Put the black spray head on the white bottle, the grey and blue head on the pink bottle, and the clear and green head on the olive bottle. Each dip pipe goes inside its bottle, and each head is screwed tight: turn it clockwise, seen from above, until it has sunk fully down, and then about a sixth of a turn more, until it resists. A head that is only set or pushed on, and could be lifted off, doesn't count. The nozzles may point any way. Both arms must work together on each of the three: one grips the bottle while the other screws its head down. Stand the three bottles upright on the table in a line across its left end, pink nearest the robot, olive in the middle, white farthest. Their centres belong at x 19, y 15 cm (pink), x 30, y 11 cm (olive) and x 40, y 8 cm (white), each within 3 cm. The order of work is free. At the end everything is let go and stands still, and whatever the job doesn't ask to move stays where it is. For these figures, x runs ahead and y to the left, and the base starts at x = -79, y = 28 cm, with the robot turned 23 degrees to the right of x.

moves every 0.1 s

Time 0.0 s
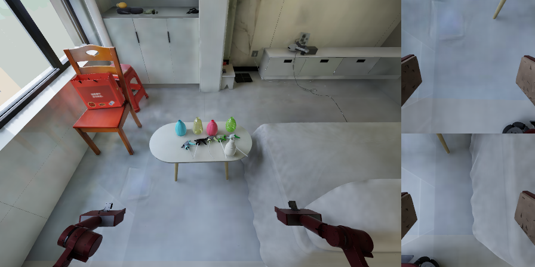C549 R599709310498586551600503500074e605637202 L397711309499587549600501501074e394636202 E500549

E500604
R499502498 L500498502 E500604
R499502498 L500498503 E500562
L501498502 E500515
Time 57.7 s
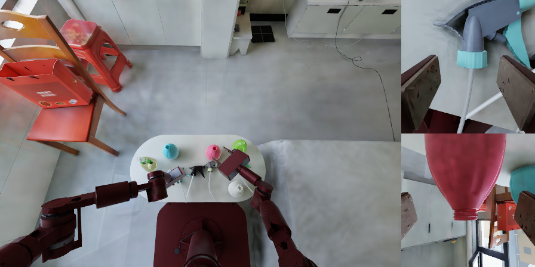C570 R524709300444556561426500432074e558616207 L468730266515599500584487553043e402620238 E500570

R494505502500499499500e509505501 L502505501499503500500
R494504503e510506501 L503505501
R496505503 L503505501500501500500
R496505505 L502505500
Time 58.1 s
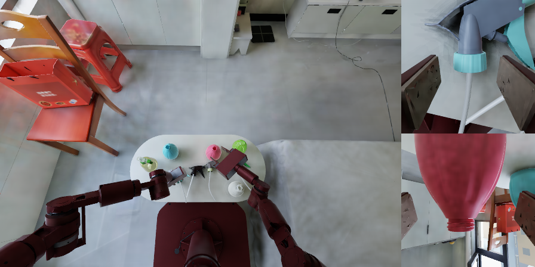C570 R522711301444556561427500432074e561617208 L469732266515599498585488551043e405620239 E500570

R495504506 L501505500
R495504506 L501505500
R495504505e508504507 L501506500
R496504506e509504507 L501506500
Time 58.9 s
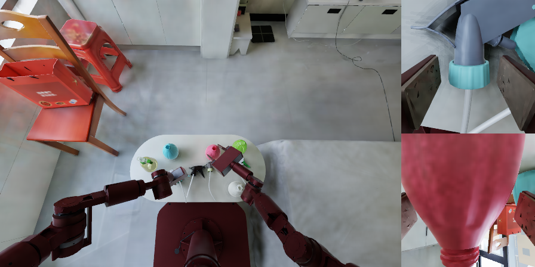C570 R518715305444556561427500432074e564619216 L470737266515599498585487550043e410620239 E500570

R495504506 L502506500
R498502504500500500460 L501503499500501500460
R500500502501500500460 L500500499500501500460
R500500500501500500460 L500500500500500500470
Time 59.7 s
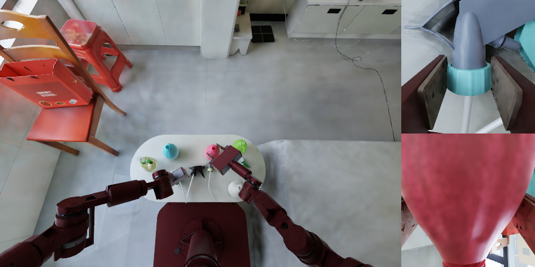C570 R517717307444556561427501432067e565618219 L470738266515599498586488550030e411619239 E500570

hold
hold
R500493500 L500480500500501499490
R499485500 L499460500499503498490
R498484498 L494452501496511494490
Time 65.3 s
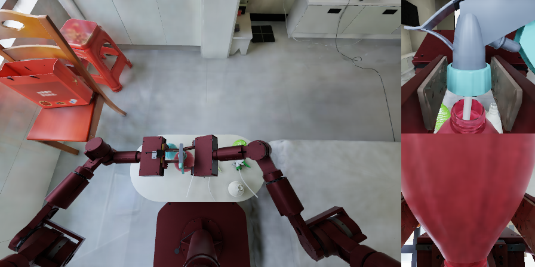C570 R482658282417556503497500400067e577625218 L486641282599488500500500400030e387623221 E500570

L496506501
L497507501
L499507500
L500508500
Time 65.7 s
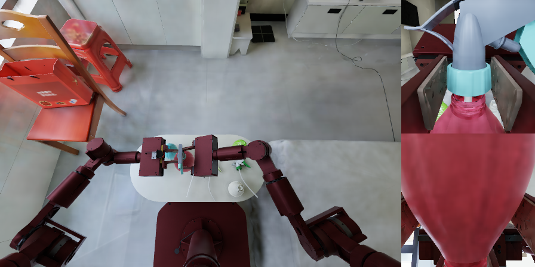C570 R482658282417556503497500400067e577625218 L485644282599488500500500400030e388623222 E500570

L500508500
L500508500
L500508500
L500504500
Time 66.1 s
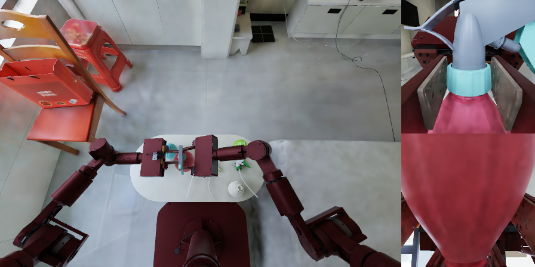C570 R482658282417556503497500400067e577625218 L485647282599488500500500400030e389623223 E500570

hold
hold
hold
L500501500500500500514
L500502500500500500512
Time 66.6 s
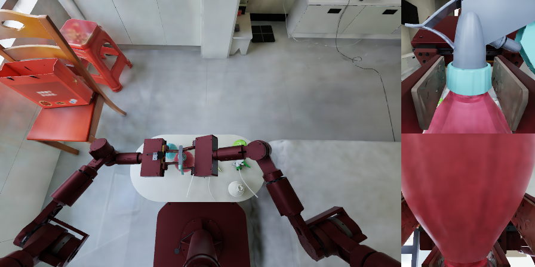C570 R482658282417556503497500400067e577625218 L485647282599488500500500400039e389623223 E500570

L500502500500500500507
L501502500
L493502500
L485501500
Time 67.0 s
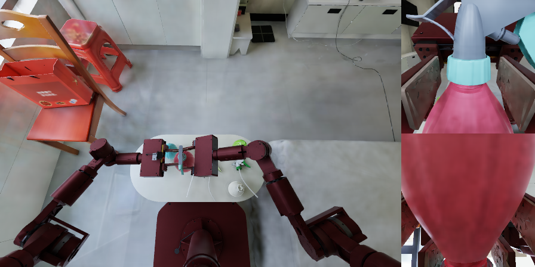C570 R482658282417556503497500400067e577625218 L484648282599488500500500400042e389623223 E500570

L472501500
L463500500
L463483500
L467467500499501500500
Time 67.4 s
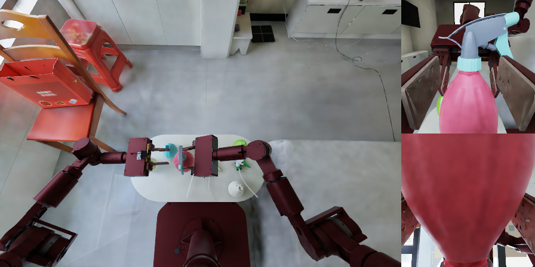C570 R482658282417556503497500400067e577625218 L469644282599488500500499400042e380621223 E500570

L482463499491509502513
L496465498484517505513e488491526
L505472499478524511500e497487549
L509480499473529516500
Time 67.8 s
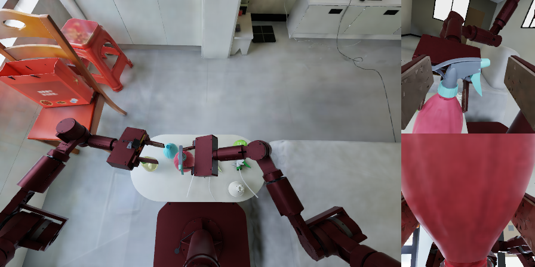C570 R482658282417556503497500400067e577625218 L468631281597496474474468409055e375616235 E500570

L509483500474527523500
L510483501477525529500
L509485501480519535500
L509486501483515538500
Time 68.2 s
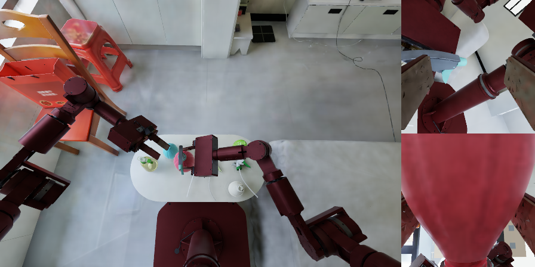C570 R482658282417556503497500400067e577625218 L471626281582518445472429435055e378605259 E500570

L509488501487508541500
L510489502491504544500e523466540
L509491502496497545500e522468534
L509492502500493545500
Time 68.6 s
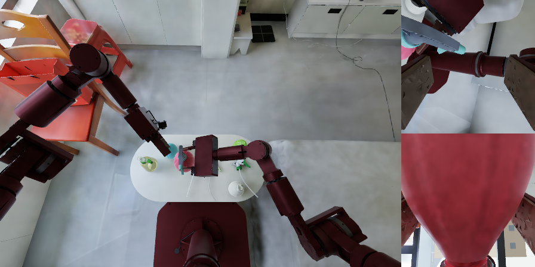C570 R482658282417556503497500400067e577625218 L475621281551557436531418451055e388588277 E500570

L508494502504487542500
L508495502508482540500
L508497503512477537500
L509497503515474534500
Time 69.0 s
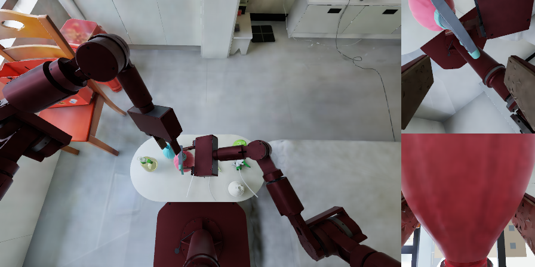C570 R482658282417556503497500400067e577625218 L478620281524587457584459464055e397573287 E500570

L509497503517470529500e529476512
L508497503520469525500e533480508
L507502502520471519500
L507505502519474514500
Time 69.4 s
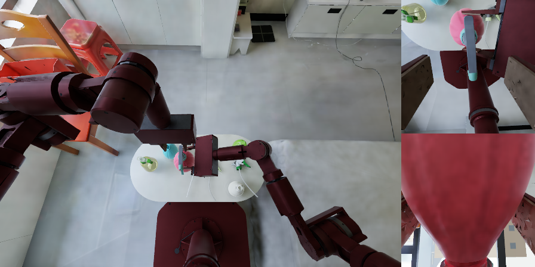C570 R482658282417556503497500400067e577625218 L482620283504599490600496503055e409565291 E500570

L505513501513483508500
L503518500507492503500
L500512500503497501500
L500504499
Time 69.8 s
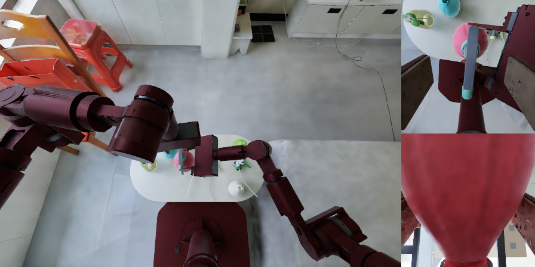C570 R482658282417556503497500400067e577625218 L482625283499600500599501515055e413566290 E500570

hold
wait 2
L500510499499502500500
L500521497499505500500
L500525497500503500500
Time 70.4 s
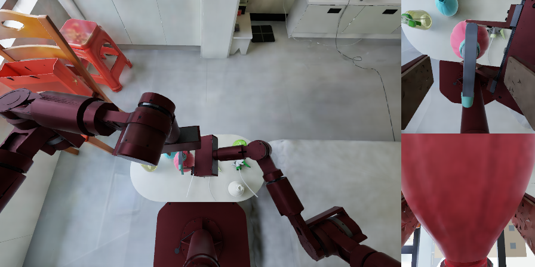C570 R482658282417556503497500400067e577625218 L483631282499600499599501511055e413569289 E500570

L500525498
L500520499
L500516500
L499509500500500500460
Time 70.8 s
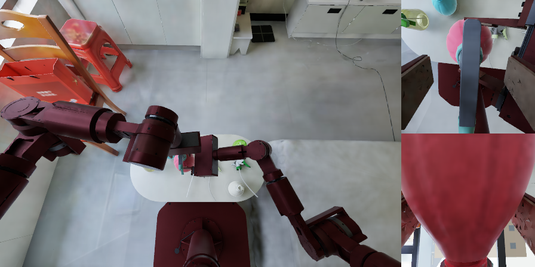C570 R482658282417556503497500400067e577625218 L483638282500600500599500511043e413573288 E500570

L499503499500500500460
L500500500500500500469
L500500500500500500481
L500500500500500500487
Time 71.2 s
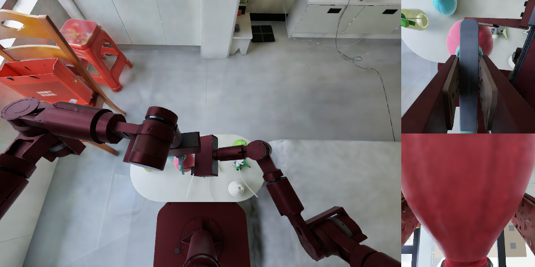C570 R482658282417556503497500400066e577625218 L483639282500600500599500511013e412573287 E500570

L500500500500500500488
L500500500500500500488
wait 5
L500501500
hold
hold
hold
L500502500
L500502500
L500501500500507500490
L500501500500514500490
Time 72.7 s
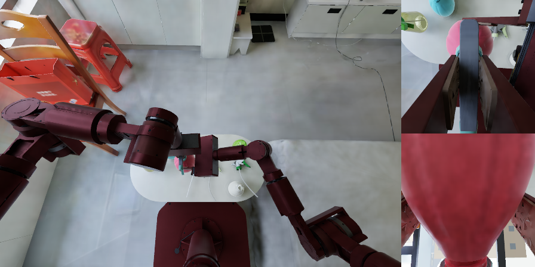C570 R482658282417556503497500400066e578625218 L483639282500600500600500503013e412573287 E500570

L500501500500519500490
L499500500500523500490
L499500500500525500490
L500500500500525501490
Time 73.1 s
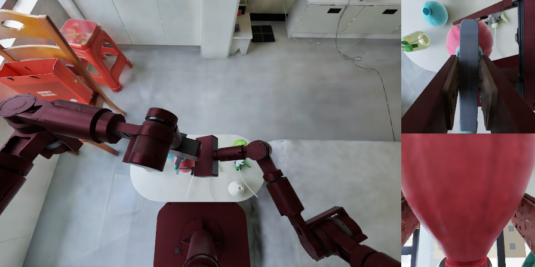C570 R482658282417556503497500400066e578625218 L483639282500600500595500468013e412571288 E500570

L500500501500524501490
L500500501500524500490e499501500
L500500501500525500490e499502499
L499501500500525500490
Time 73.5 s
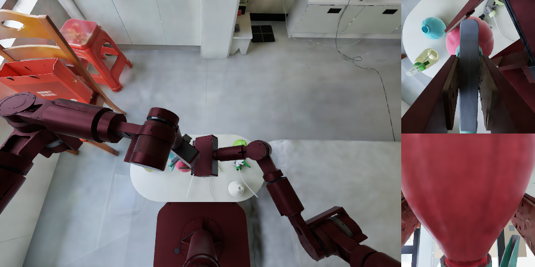C570 R482658282417556503497500400066e578625218 L483640282499600500576500435013e413570289 E500570

L499501499500524500490
L500501500500524500490
L500502501500525500490
L500503500500525500490
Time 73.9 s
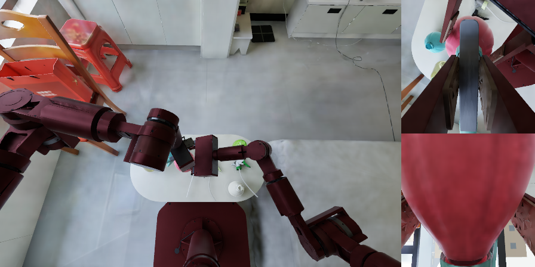C570 R482658282417556503496500400066e578625218 L483640282499600500546500411013e412568289 E500570

L500502500500525500490
L500501501500524500490
L500500501500524500490e499502500
L499500500500525500490e499503499
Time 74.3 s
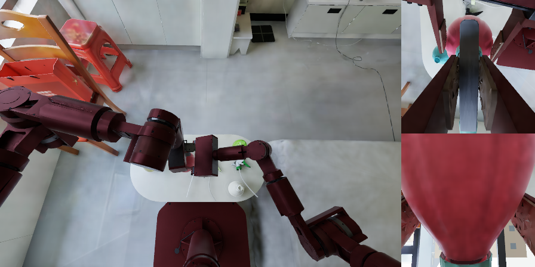C570 R482658282417556503496500400066e578625218 L483640282500600500509500400013e412567290 E500570

L499501499500525500490
L500501500500524500490
L500500501500524500490
L500500500500525500490
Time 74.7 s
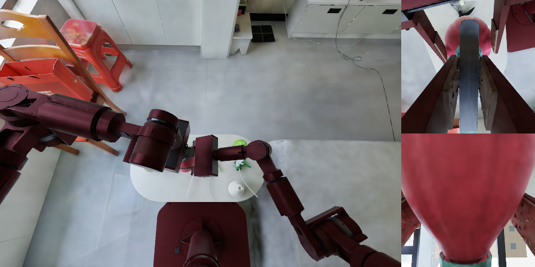C570 R482658282417556503496500400066e578625218 L483641282500600500472500404013e412566290 E500570

L500501500500525500490
L500501501500525500490
L499500501500525500490
L499500500500525500490e498502499
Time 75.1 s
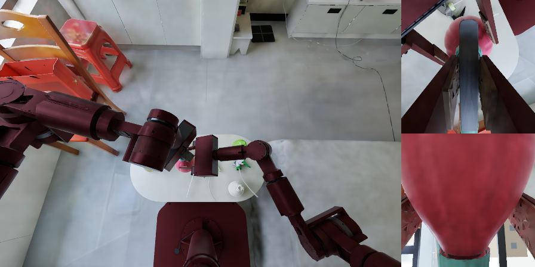C570 R482658282417556503496500400063e578625218 L483641282500600500439500421013e412564291 E500570

R500500500501500500460 L500500500500500500490
R500500500501500500460 L500500500500500500490
R500500500500500500460 L500500500500507500490
R500500500500500500460
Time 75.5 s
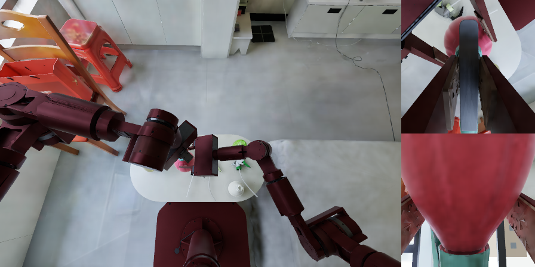C570 R482657282417555504496501400062e578625218 L483641282500600500435500424013e412565290 E500570

hold
L500500500500506500490
L500501500500511500490
L500502500500517500490
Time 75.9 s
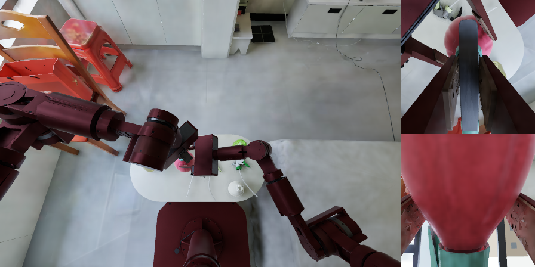C570 R482657282417555504496500400061e578625218 L483641283500600500428500431013e412565291 E500570

L500500500500500500490
L500500500500500500490
L500501500500505500490
hold
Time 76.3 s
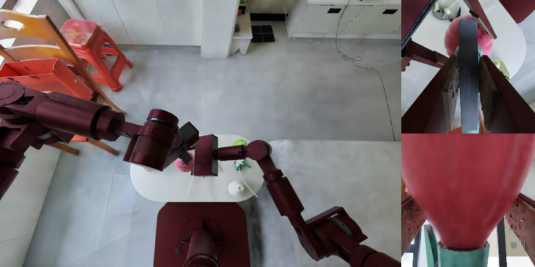C570 R482657282417555504496500400060e578625218 L483641283500600500426500433013e412564291 E500570

L500500500500494500490
L500500500500487500490
L500497500500491500490
L500495500
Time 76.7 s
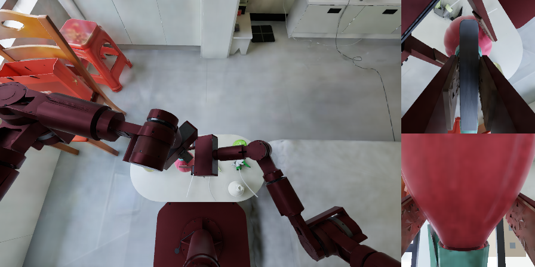C570 R481657282417555504497501400060e578625218 L483641282500600500433500426013e412565290 E500570

L500494500
L500494500
L500496500
R501502500 L500500500
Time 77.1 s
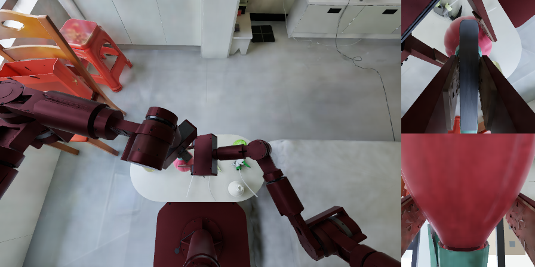C570 R481656283416554504497502400060e577625218 L482639283499600500433500426013e412564291 E500570

R501502500 L500500500
R501502500
R501502500
R501502500500500499515
R501502500499500499515
R501503500500500499508
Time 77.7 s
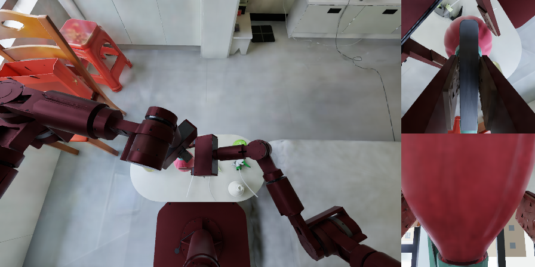C570 R481657282417555503497501400076e577625218 L482639282500600500433500426013e412564291 E500570

hold
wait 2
R510499499
R519498499
R530497499
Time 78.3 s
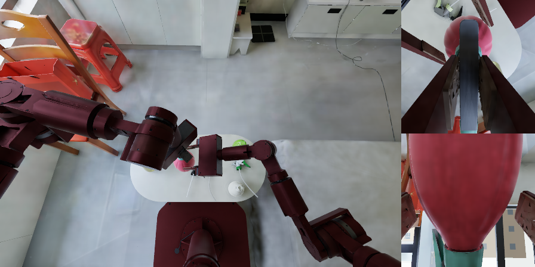C570 R487657282417556504497502400075e582625217 L482639282500600500433500426012e411564291 E500570

R537496499
R548503493499500502500 L482503492499504497490
R556509487499499503500 L463505484498508493490
R558520480498500505500 L449510480499507492490
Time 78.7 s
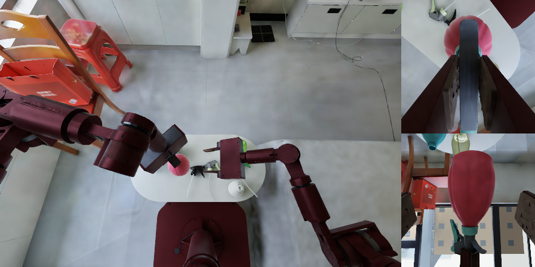C570 R507658278415552503498501400075e595627210 L472640278506600498428503431012e398569288 E500570

R556527476497501507500 L444514478499505493490
R554533473497503506500 L443519477500501496490e432561452
R553534474498505504500 L443523478e457624396
R552536474498506502500 L443531474500495503490
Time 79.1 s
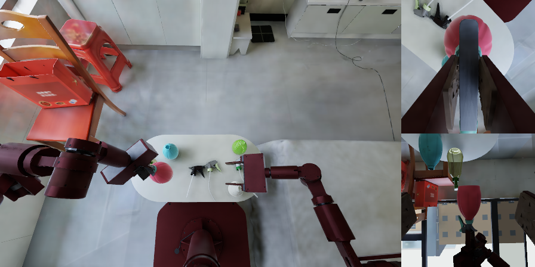C570 R527670269411546504495498400075e607625197 L453646271512599500425509435012e376593269 E500570

R551538475499507501500 L440537470499491507490e500586375
R549540476499509500500e509490469 L452541473498492508490
R548541476499510498500e505490473 L462544479498494508490
R546543477499510496500 L477552490499497505490
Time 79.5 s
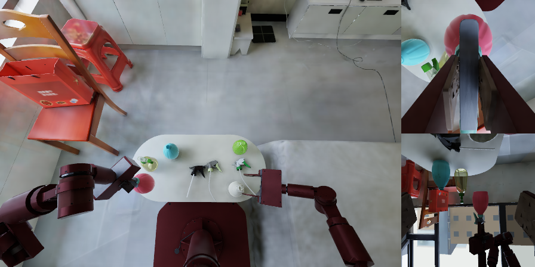C570 R551689258413547516481498402075e612621184 L432665261501600500432500427012e371615231 E500570

R545544477500510494500 L490560496e492504471
R527542485500508494500 L497560498e500505475
R509540492499506495500 L499557497
R491532500500503498500 L500546499
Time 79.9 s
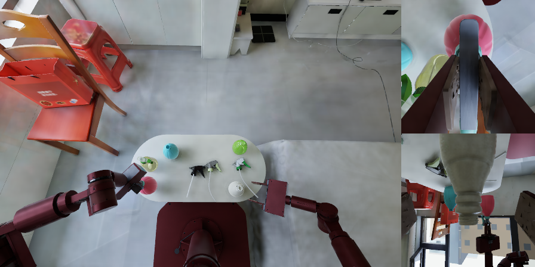C570 R560707252419554524471500404074e611620181 L430690260500600499432499426012e369616223 E500570

R481524505 L500536499
R487512505 L500518500
R496503502 L500504500
hold
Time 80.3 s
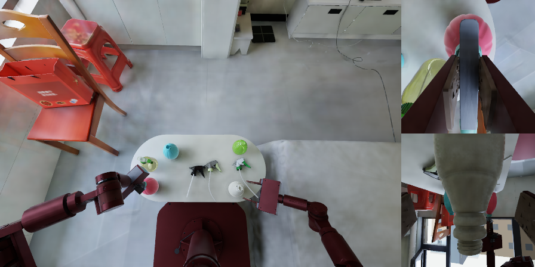C570 R556711254419553525470500405074e607622185 L430696260500600499432499426012e370616222 E500570

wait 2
L500501500
L500502500
L499502500
L500502500
L500502500
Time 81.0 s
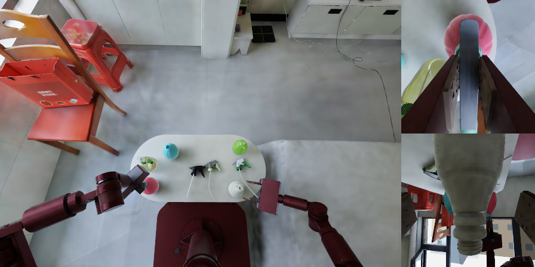C570 R556711254419553525470500405074e607622185 L430697260500600499432499426012e370616222 E500570

L500502500
L500502500
L500503500
L500502500
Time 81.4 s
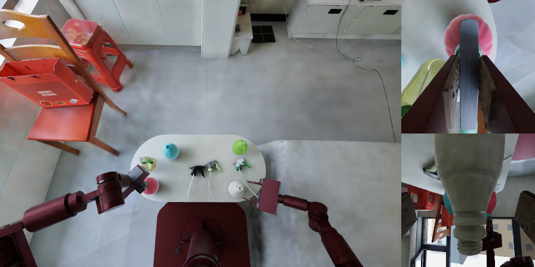C570 R556711254419553525470500405074e607622185 L430698260500600499432499426012e370616222 E500570

L500502500500499501490
L500502500
L500502499
L500502500
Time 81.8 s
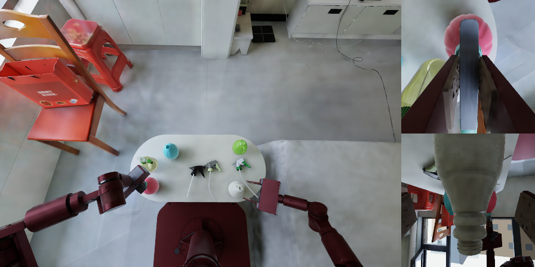C570 R556711254419553525470500405074e607622185 L430698260499600499433499426012e371617222 E500570

L500500500
L500500500
L500500500
hold
L500500500500500500538
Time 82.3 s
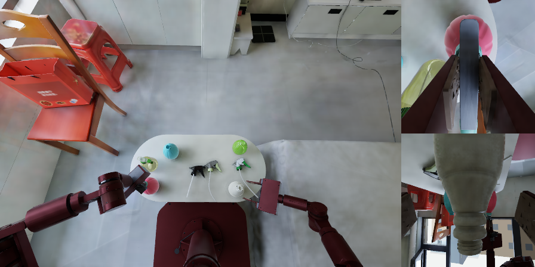C570 R556711254419553525470500405074e607622185 L430698260499600499433499426021e371617222 E500570

L500500500500500500538
L500500500500500500520
hold
hold
hold
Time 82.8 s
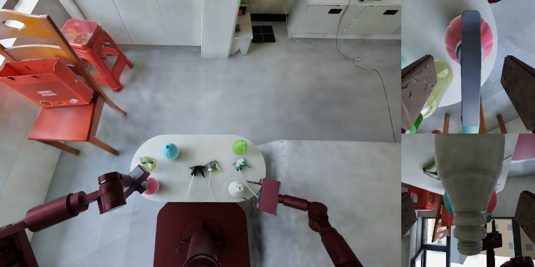C570 R556711254419553525470500405074e607622185 L430698260499600499433499426049e371617222 E500570

hold
hold
L500480500
L500460500
L505458501501493500500
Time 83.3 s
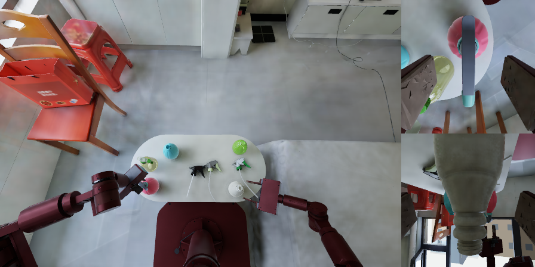C570 R556711254419553525470500405074e607622185 L430688260499600499434499425049e371617222 E500570

L510464502502487499500
L520485503503477498500
L527503504505468497500
L532510503505466496500
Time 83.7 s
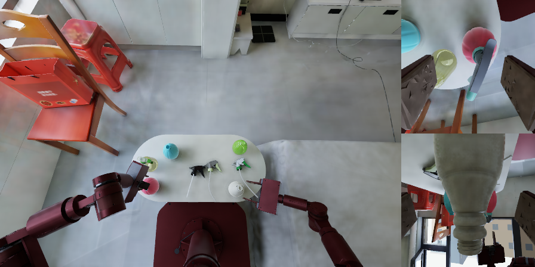C570 R556711254419553525470500405074e607622185 L439683262501600506468506405049e380620218 E500570

L532512504505465496500
L533514504505464495500e541511473
L534516504505464494500e542508472
L535518504504465493493
